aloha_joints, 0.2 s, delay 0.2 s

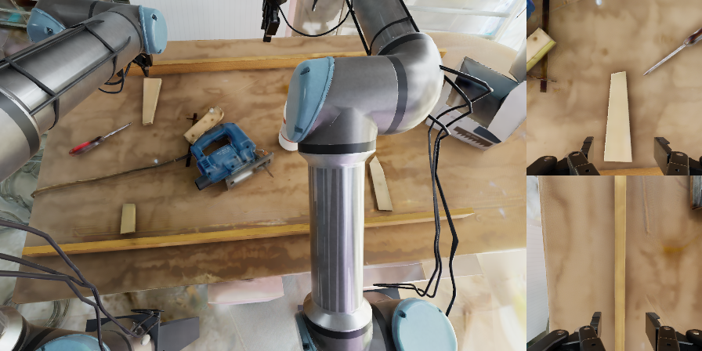R joints 91 -36 39 -93 -82 -90, 833 -110 143, 0 14 -99, -100 -1 0, 50. L joints 77 -63 86 -119 -89 -11, 692 274 144, 10 0 -100, 4 100 0, 65. Camera 78 1 768, 40 -8 -91, -10 -99 5
[1.349, -1.096, 1.509, -2.084, -1.554, -0.183, 0.75, 1.587, -0.626, 0.687, -1.630, -1.429, -1.570, 0.57]

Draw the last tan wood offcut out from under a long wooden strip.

[1.349, -1.093, 1.508, -2.082, -1.554, -0.183, 0.75, 1.587, -0.626, 0.687, -1.630, -1.429, -1.570, 0.57]
